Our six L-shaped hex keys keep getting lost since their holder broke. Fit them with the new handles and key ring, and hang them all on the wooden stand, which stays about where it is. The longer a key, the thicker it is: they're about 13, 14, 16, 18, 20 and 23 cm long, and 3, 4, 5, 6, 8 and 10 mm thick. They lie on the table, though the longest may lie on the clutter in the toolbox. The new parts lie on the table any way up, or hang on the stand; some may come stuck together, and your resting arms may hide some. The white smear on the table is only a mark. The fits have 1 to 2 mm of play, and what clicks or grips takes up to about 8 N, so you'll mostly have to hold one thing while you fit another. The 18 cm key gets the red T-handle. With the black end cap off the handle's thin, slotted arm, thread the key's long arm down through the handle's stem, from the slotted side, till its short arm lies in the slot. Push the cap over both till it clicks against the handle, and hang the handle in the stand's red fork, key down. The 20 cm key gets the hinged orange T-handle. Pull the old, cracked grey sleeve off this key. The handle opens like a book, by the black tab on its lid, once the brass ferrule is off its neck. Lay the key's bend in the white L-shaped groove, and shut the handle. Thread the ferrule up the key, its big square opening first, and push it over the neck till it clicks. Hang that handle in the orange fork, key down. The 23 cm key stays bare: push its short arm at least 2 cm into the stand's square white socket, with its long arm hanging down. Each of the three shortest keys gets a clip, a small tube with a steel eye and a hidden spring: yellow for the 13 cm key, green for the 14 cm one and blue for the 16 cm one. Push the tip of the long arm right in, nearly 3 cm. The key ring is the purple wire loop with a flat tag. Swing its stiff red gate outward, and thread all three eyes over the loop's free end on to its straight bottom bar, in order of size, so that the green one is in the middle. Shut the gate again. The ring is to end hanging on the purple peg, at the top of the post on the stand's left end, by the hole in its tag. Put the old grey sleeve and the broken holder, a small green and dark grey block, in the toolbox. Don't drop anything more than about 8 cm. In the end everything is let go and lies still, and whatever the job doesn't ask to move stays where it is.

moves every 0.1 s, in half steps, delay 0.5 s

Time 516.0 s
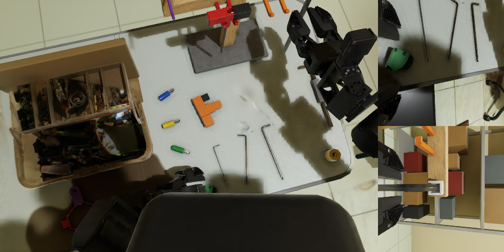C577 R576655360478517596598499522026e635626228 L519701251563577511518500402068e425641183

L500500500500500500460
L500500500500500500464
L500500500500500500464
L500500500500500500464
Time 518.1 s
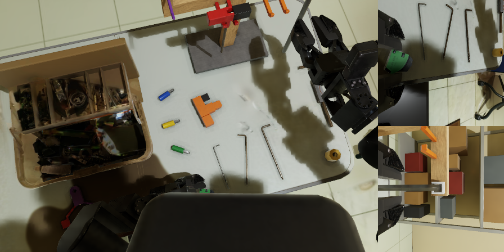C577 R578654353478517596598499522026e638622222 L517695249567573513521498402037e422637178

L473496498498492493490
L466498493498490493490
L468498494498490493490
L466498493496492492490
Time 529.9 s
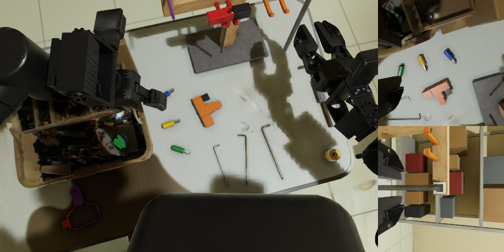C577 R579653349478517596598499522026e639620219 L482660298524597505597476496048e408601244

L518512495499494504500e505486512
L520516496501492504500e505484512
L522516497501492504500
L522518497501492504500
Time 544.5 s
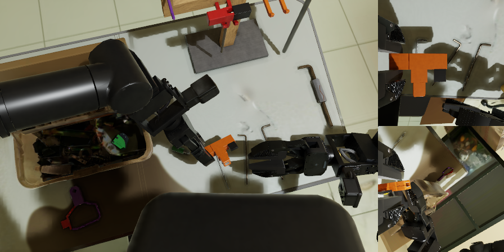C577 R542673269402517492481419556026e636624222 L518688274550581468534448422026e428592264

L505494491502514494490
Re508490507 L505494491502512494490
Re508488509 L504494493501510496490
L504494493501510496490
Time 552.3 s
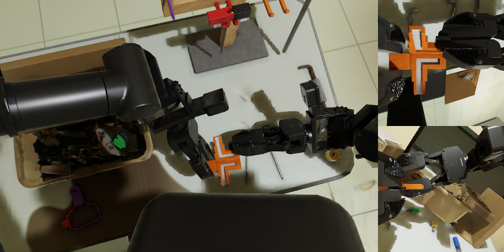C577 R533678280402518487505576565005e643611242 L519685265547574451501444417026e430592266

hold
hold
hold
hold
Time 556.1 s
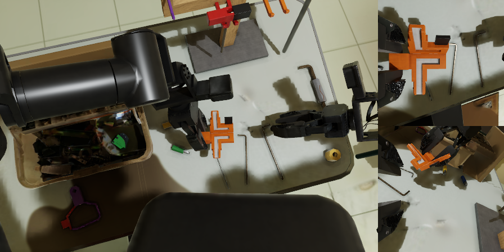C577 R562682294418557507550566556040e645573255 L516689286536588470498469405026e434589268

R517504512502506488500 L492506531513504504490
R517504512500506487500 L492506531513504506490
R517504512499506489500 L493506529511504506490e504512499
R517504514501504490500 L492508531511502504490e501516498
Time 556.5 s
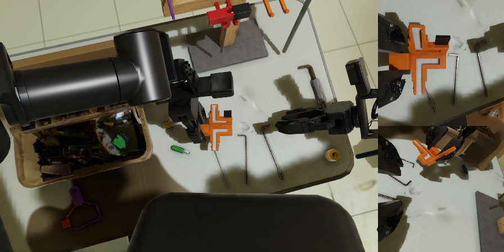C577 R566684297423563510557561554040e644569256 L515690292534591476497476403026e435590268

R517504512499504489500 L495510528511502504490
R519504512500506487500 L493510529511502504490
R519502514502506488500 L495510530511504504490
R517502512499506489500 L492510531511504504490
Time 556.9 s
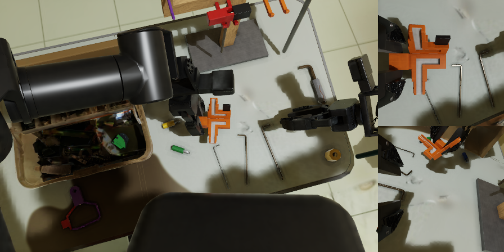C577 R570685299429570513565556551040e643565258 L514691298530594483494484402026e437589269

R517504512499506489500 L492510531511504506490
R517502514501504490500 L492510531511502506490
R510500507500502494500 L496506520508502502490e499516497
R513502511501504492500 L497508510e495520494
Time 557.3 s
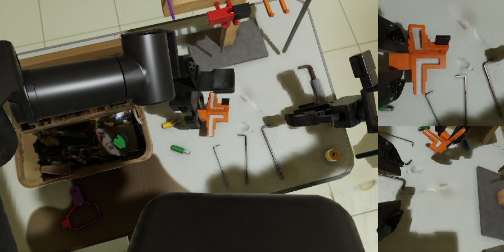C577 R575686302436575515571550549040e642562259 L513693303528595489493491401026e437591269

R520504515500506487500 L498514506502500501490
R522504516500508485500 L496514507
R520504515500506485500 L498514506504500501490
R519506512500506487500 L498516506
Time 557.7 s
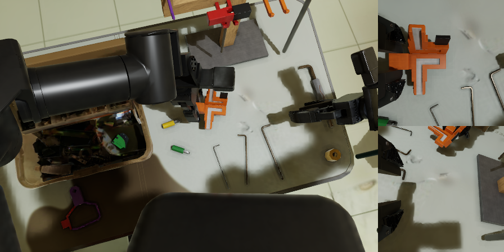C577 R578687304442580517576545546040e641560260 L512694309525597495491498400026e439591270

R520504515500506487500 L499516504
R525506514499506485500 L497516501
R526506519500508485500 L498516499e500522494
R524506518500508485500 L497516501e500524494
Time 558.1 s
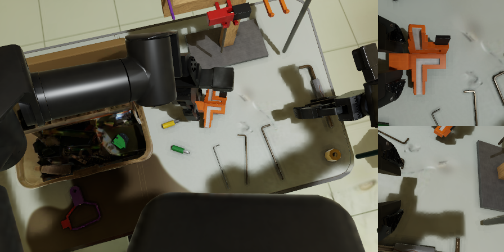C577 R583688307451585520582538542040e640558260 L512696310525597497491499400026e439594269

R523506514500506487500 L499514502
R522504516500506487500 L497508503502500501516
R524504516500506485500 L499504502502500501516
R520504515500506487500 L500502500502500501514
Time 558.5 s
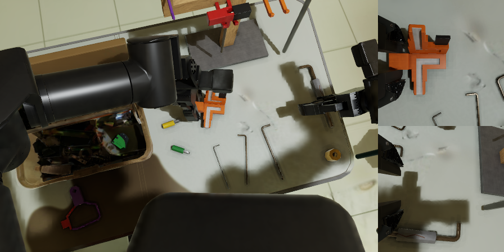C577 R588689310460589522588530538040e639557262 L511699311525597497490500400026e439596269

R519504514499506489500e501506503 L497502501500500500507
R517504512499504489500
R513504512501504492500
R510502509500504494500
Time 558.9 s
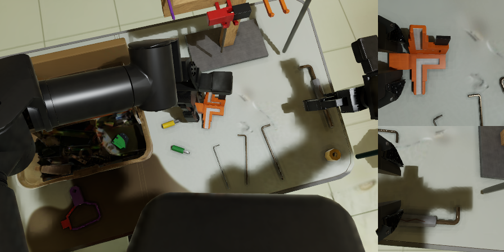C577 R593690313470592523592521533040e638557263 L511701311525597497490500400030e439598268

R511502506500504494500 Le497512495
R512502508500502494500 Le497514495
R510502507500502494500
R510502507500502494500
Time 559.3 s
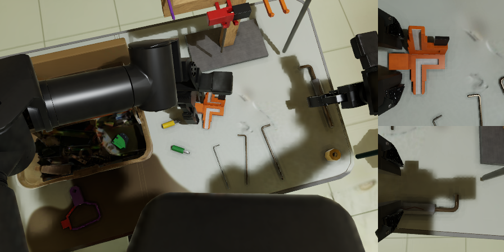C577 R597691315478595524595514529040e638558264 L512701311525597497490500400040e439599268

R509502505500502494500
R508502507500504494500
R508502507
R508502507501502496500
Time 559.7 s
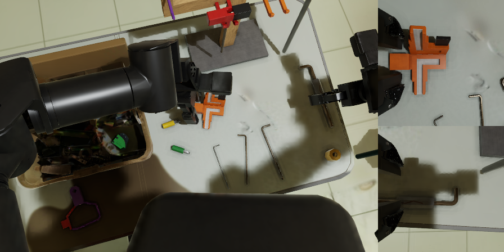C577 R599692316483595524596510527040e637558265 L511702311525597498490500400041e439600268

R509502505500502494500
R506502506
R506502506499502496500
R509502505500502494500 Le497512495
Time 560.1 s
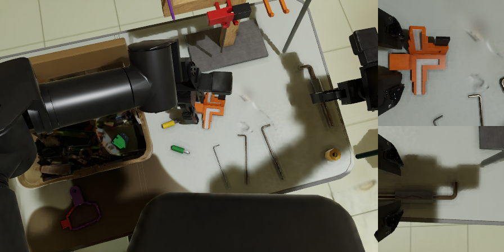C577 R601692318487596525597506525040e636558266 L511702311525597498490500400041e439600268

R508502507502502494500 Le497514495
R506502506501502496500
R503500503
hold
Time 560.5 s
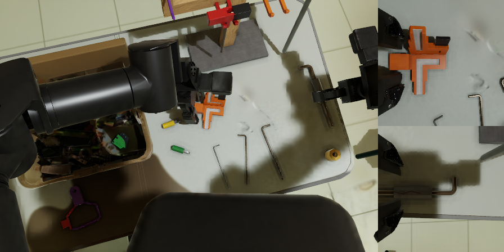C577 R602693319490596525597504524040e636559267 L511702311525597498490500400041e439600268

hold
hold
hold
hold
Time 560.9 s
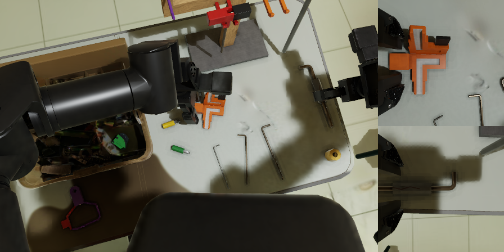C577 R604693319494597525597500523040e635559268 L511702311525597497490500400041e439602267

hold
R499514504
R496526505
R499526504
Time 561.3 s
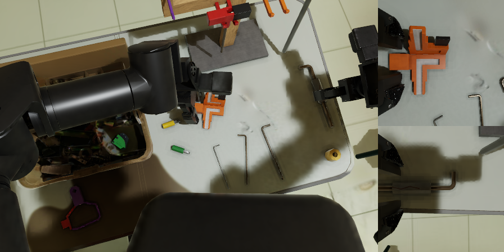C577 R604693320494597525597500522040e635559268 L511702311525597498490500400041e439602267

R499522504
R500518506
R498516506
R498514506
R499512504
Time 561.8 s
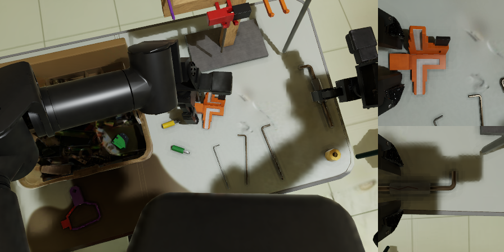C577 R604696320494597525597500522040e635561269 L511702311525597498490500400041e439602267

R499508504
R499508504
R498508506
R499508504
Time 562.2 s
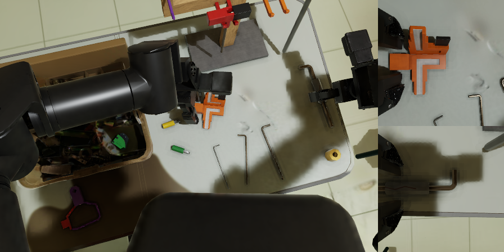C577 R604699321494597525598500522040e634564271 L511702311525597498490500400041e439602267

R499504504499500502460
R499502502499500502460
R501500503500500500468
R499502497500500500481
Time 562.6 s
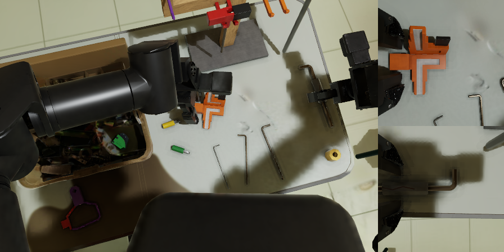C577 R604701321494597525598500522040e634565272 L511702311525597498490500400041e439602267

R499502497500500500481
R499502497500500500481
hold
hold
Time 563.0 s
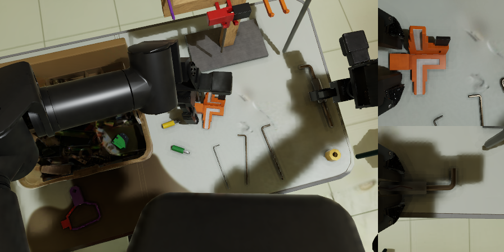C577 R603702322494597525598501522020e634566273 L511702311525597498490500400041e439602267

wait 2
R495474494 L494472500
R494446494499500504490 L487444500
R483452493501500511490 L490448505501498498488
R480474491502500513490 L495468503501498498488
R478488478498502512490 L497480497499496497491
R478486483500502513490 L497478497497496497500
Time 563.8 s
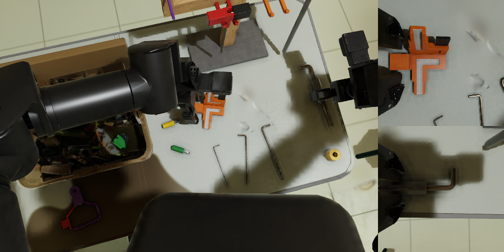C577 R604701321494597525598500522020e634565272 L511701310525597497490500400041e438601267

R476486484500500513490 L496478499
R478488483500500513490 L498478499499496497500
R476488484500502513490 L501484496495494494500e488510492
R478490484500502513490 L502490494494492492500e487516489
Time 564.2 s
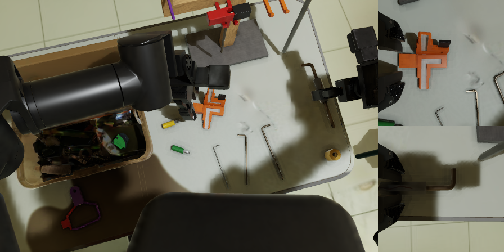C577 R601694319488596525597507522020e637561267 L509693310526597497491499400032e435597267

R476490484500502515490 L505496491494490492500
R476490482500502513490 L506494489494490492500
R476490482500502513490 L506494489494492492500
R476488482500500515490 L505494491494492494500
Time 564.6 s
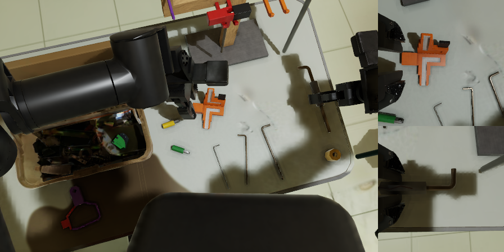C577 R596692315480595525597515521020e638560263 L509689310528596496494498400030e433596266

R487492489499500508490 L504496495497494497500
R488494490500500506490 L504496495497494495500
R481490488501502511490 L505496491496492492500
R476488482500502513490 L505494491494492492500
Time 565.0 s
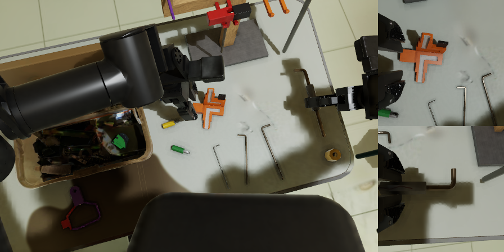C577 R592690312472593525595524520020e640559261 L509688308533594494500494400030e430599264

R477490480498502512490 L506494489494492492500
R476490482498500512490 L505494491494490494500
R478490484500500513490 L504494489492490493500
R486492491501500509490 L504496495495496494500
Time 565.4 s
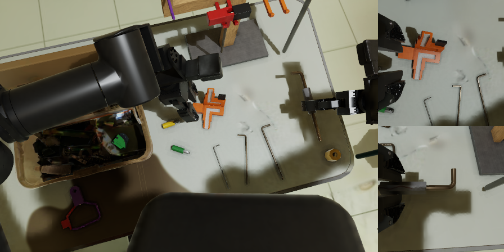C577 R588688309465591524593531519020e640557259 L510687307537593493505491401030e429600263

R487494488499502508490 L501498496497494495500
R481490486501502511490 L504496493495492494500
R476488482500500513490 L506494489494492492500
R476490482500500513490 L505492491494492492500
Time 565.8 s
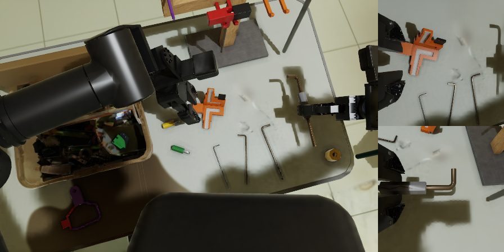C577 R584687305458587524590539518020e640556258 L511686305542590492510486402030e427602261

R476490482500502513490 L505494491494490492500
R476490482500502515490 L505494491494490492500
R476490482500500515490 L506494489494492492500
R478490483500500513490 L505494491494492492500
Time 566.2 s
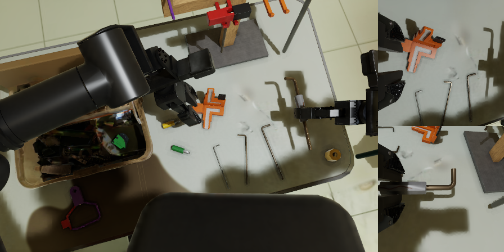C577 R580685302452584524588545517020e641556257 L511685303546588491514483403030e425604259

R476490482500502515490 L506494489494490492500
R474490481500502515490 L504494489492490493500
R475490479498502514490 L506494489492490493500
R478490483498500512490 L504494495496492492500
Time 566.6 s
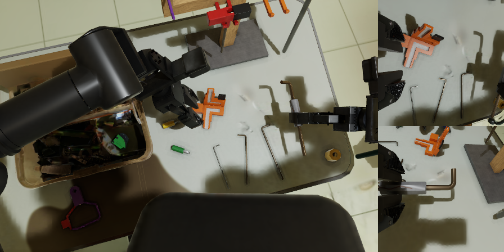C577 R576683299444579525583553516020e641556256 L512684302551585491519478404030e423606257

R480490485500500513490 L502494492494492492500
R478490484500502515490 L505494491494490492500
R475490479500502515490 L506494489494490492500e495522482
R474490481500502515490 L506494487492490491500
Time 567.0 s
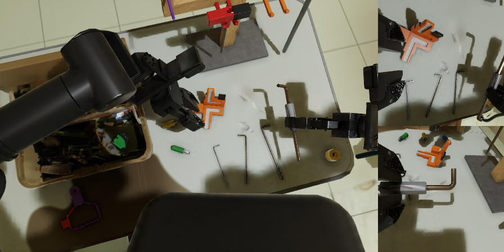C577 R572681295437574525578561515020e642557255 L513682299556582490524472407030e421608254

R474490481500502515490 L507494490492490491500
R481492486501500511490 L504494493495492494500
R482492484498500512490 L502494492495492494500
R478490483500502515490 L505492491494492492500
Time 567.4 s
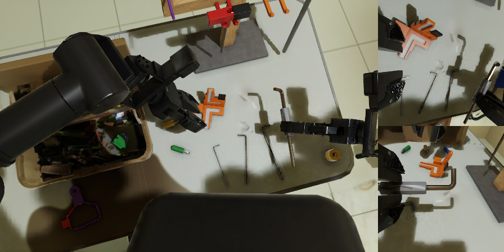C577 R567679292431568525572568514020e643558254 L513681298561579491529468410030e420610252

R477492480500502515490 L504494489492490491500
R476492478499500516490 L506494489492490491500
R477490480499502516490 L506492489493490489500
R487496488499502510490 L504494493496494492500
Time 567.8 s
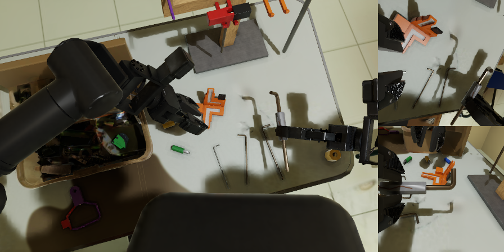C577 R563678289425562525566574514020e644560253 L514680296565575492532462413030e419613248

R485494487499500510490 L504496493495492494500
R480492483500500515490 L507492492494490492500
R479492481500502515490 L506492489492490491500
R479494481500502515490 L505492491492490491500
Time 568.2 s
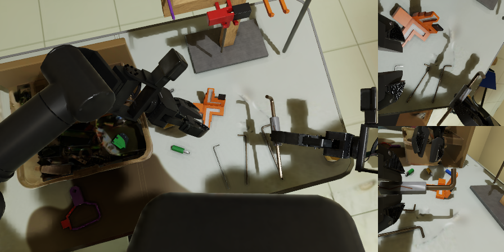C577 R559676285419553526558581513020e645564252 L515679294570571493536456418030e417615245

R477490480499502516490 L506492489492490491500
R479492481499502516490 L506492489493488489500
R481494481499502516490 L506492489493488489500
R479494481499502516490 L506492489493488489500
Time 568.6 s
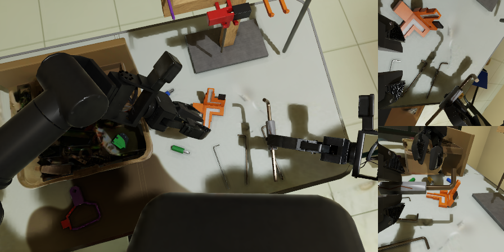C577 R555674282415546526550586512021e646567252 L516678292574567494538451422030e415617242

R479492481499502516490 L506492489492488491500
R482492484500500515490 L505494491494490492500
R482494484500500515490 L505492491494490492500
R480494483499502516490 L506492489492488491500
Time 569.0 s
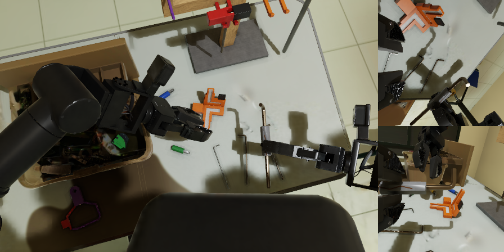C577 R551673278411537527541591511021e647573250 L517676290578562497541445427030e414620238

R477494480499502516490 L506490487491488489500e497518470
R479492481499502516490 L506492487491488489500e498518468
R486494485500502513490 L503494490494490492500
R486496485500502513490 L503494490494490492500
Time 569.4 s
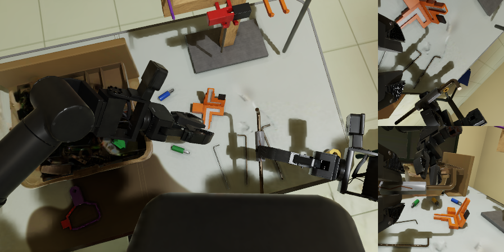C577 R547671275408527528530595510021e648579248 L518675288582557500543439433030e412622233

R482494484499502516490 L505492491493490489500
R477492480498502518490 L506492487491488489500
R477492480498500518490 L506492487490486491500
R486496485498500512490 L503494490494492494500
